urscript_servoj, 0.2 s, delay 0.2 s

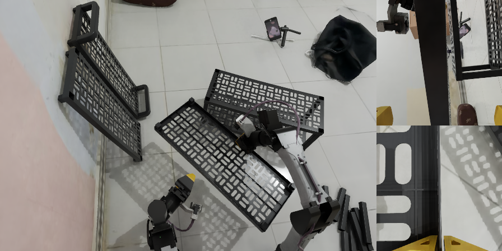R joints 13 108 112 -66 -18 -25, 430 -66 259, 37 41 -83, 69 -72 -5, 3. L joints 14 41 19 21 56 96, 265 143 266, 74 -68 -2, 5 8 -100, 68. Camera -13 204 1100, 52 -6 -85, -4 -100 5
servoj([0.2231, 1.8816, 1.9623, -1.1479, -0.3191, -0.4374]) # right
rq_move(248) # right
servoj([0.2356, 0.7209, 0.3367, 0.3595, 0.9809, 1.6834]) # left
rq_move(72) # left

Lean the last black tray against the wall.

servoj([0.2225, 1.8816, 1.9623, -1.1471, -0.3174, -0.4360]) # right
rq_move(255) # right
servoj([0.0647, 0.8912, 0.3904, 0.4581, 0.7730, 1.6570]) # left
rq_move(65) # left
